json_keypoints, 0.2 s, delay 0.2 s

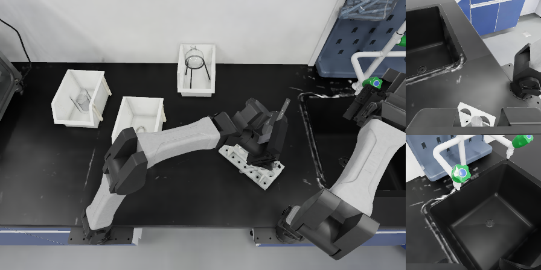R 255 -497 234, 59 -48 -65, -63 -78 0, 74. L 171 -237 122, -30 -77 -56, -93 37 -1, 12. Camera -141 -31 827, 52 0 -86, 0 -100 0
{"right": {"points": [183.9, -439.7, 311.3, 284.5, -460.5, 233.6, 226.0, -533.6, 233.8]}, "left": {"points": [207.1, -144.5, 189.4, 156.3, -231.5, 122.3, 185.9, -243.2, 122.6]}}

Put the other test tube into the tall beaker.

{"right": {"points": [183.8, -439.7, 311.1, 284.3, -460.5, 233.4, 226.0, -533.4, 233.7]}, "left": {"points": [219.1, -138.7, 198.6, 168.9, -242.3, 163.3, 187.5, -249.6, 164.1]}}
